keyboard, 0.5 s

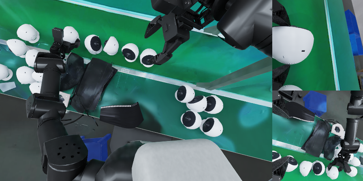R 29 468 231, -56 82 -8, -10 2 99, 92. L -453 844 520, 0 57 82, 96 24 -16, 87. Camera 932, -1 99 17, 100 1 0

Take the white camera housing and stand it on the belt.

L> f12 x20
